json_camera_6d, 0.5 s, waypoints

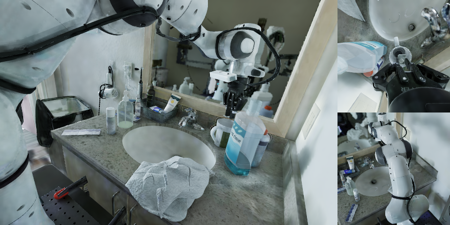R 265 9 708, -10 94 31, -23 -33 92, 28. Camera 403, 11 -92 -39
{"arm": {"position": [0.265, 0.009, 0.708], "rotation": [-0.967, -0.024, -0.253, -0.232, -0.328, 0.916], "gripper": 0.028}}

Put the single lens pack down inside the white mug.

{"arm": {"position": [0.260, 0.046, 0.719], "rotation": [-0.965, -0.024, -0.263, -0.241, -0.320, 0.916], "gripper": 0.000}}
